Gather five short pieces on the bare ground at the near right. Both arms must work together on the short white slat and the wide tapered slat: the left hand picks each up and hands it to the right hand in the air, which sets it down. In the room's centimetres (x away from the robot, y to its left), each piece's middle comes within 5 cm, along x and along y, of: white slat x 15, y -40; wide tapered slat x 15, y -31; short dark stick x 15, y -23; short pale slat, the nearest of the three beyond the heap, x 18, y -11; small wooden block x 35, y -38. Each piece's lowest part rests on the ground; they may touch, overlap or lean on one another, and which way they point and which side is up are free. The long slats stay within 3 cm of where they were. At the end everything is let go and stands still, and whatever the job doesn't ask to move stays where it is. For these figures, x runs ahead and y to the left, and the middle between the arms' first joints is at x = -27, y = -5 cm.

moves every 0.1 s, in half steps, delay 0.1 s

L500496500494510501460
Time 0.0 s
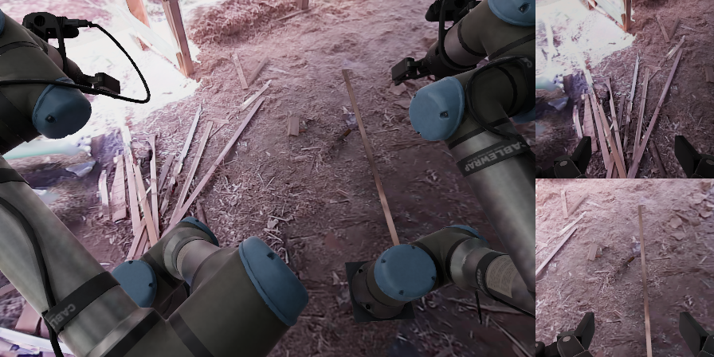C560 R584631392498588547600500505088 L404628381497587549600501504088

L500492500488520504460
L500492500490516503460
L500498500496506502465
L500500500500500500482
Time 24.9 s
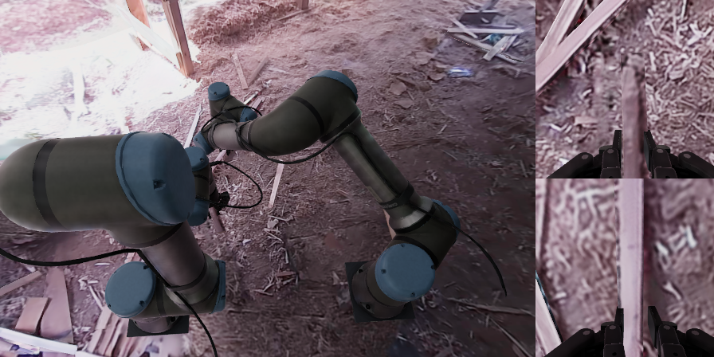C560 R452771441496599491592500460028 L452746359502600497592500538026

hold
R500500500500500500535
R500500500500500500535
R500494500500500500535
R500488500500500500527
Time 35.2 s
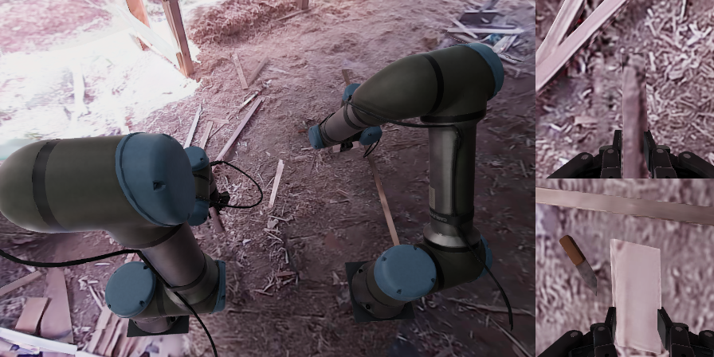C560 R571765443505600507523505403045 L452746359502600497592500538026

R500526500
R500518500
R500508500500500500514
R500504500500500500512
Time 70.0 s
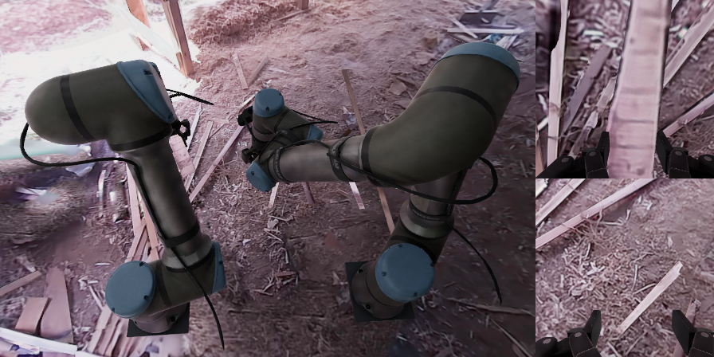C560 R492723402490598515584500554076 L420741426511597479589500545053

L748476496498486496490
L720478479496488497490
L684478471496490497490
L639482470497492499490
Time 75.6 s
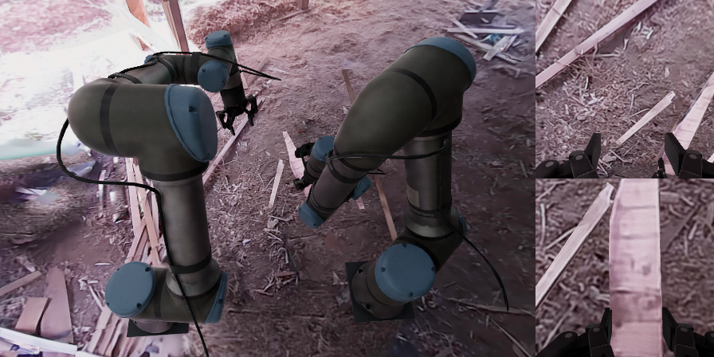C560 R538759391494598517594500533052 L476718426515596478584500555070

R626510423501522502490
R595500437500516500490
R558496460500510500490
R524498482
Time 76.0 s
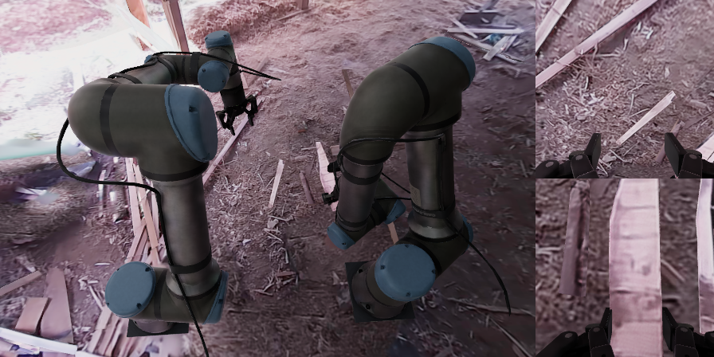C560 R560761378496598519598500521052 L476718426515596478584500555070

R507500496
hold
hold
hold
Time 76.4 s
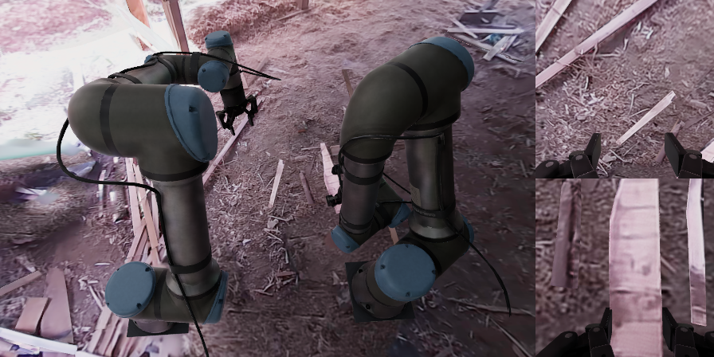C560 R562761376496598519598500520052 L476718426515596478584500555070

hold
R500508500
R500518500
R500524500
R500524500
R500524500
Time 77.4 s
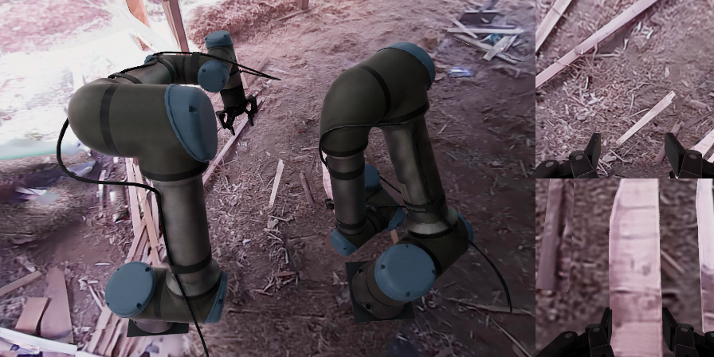C560 R562768377496598519598500520052 L476718426515596478584500555070

R500502500500500500518
R498492501500500500518
R498484501500500500516
R500454500
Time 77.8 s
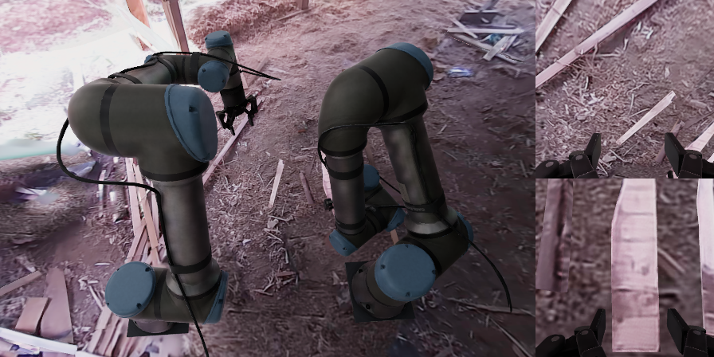C560 R562768377496598519598500520069 L476718426515596478584500555070

R501430497
R499398498
R500386500
R498422501
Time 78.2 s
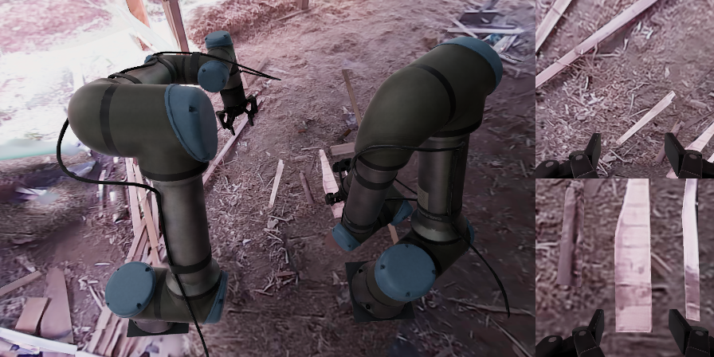C560 R563754376497598518598500520070 L476718426515596478584500555070

R498468501
hold
hold
hold
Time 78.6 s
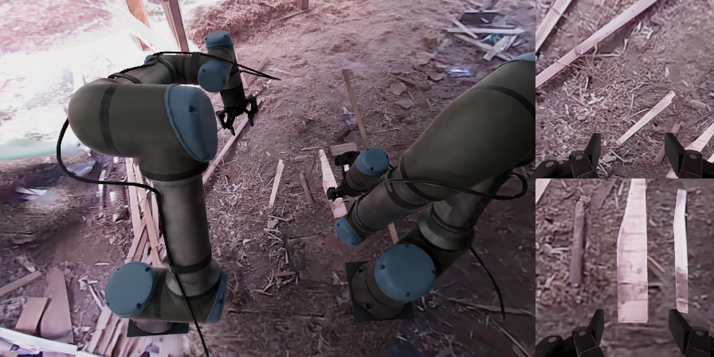C560 R562747376496598519598500520070 L476718426515596478584500555070

hold
hold
hold
hold
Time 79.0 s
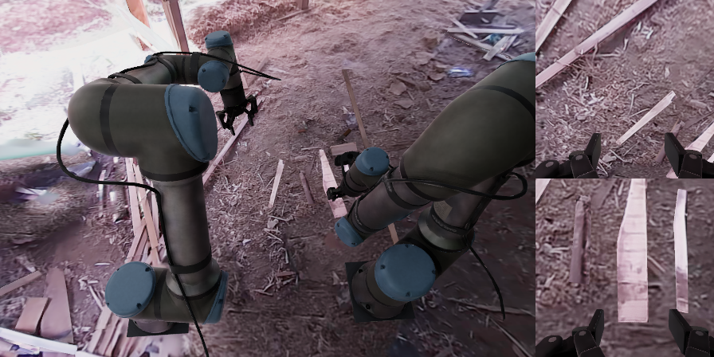C560 R562747376496598519598500520070 L476718426515596478584500555070

hold
hold
hold
hold
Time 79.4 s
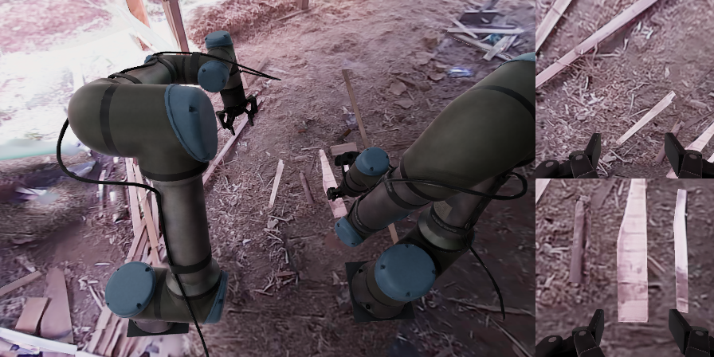C560 R562747376496598519598500520070 L476718426515596478584500555070

hold
hold
hold
hold
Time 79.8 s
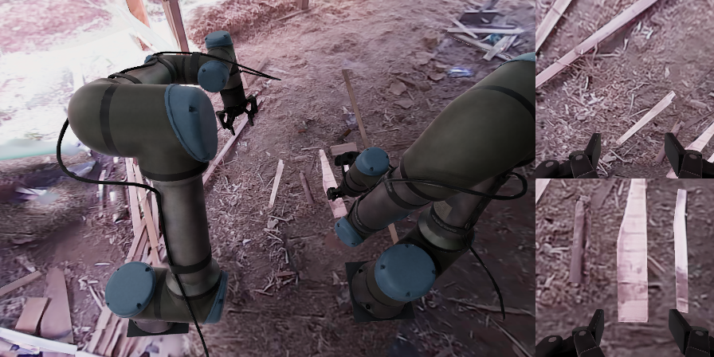C560 R562747376496598519598500520070 L476718426515596478584500555070

done
